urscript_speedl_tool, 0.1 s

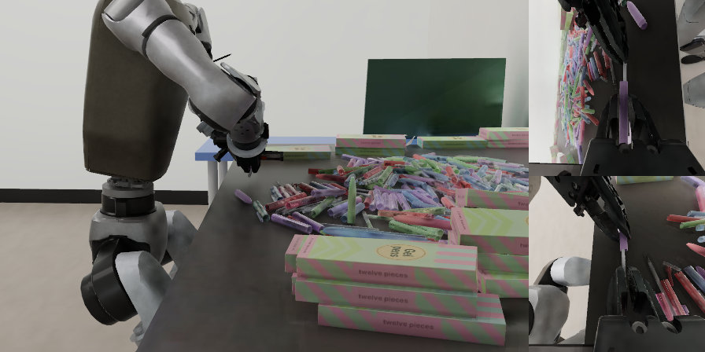R -26 222 1067, 5 65 76, 100 1 -7, 4. L -26 225 1124, 55 60 -58, -72 70 5, 11. Camera 258, 0 22 98, 100 1 0

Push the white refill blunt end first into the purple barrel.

speedl(in_tool([0.009, 0.000, 0.011, 0.00, 0.00, 0.00]), a=5) # right
rq_move(255) # right
speedl(in_tool([0.000, 0.000, 0.000, 0.00, 0.00, 0.00]), a=5) # left
rq_move(255) # left
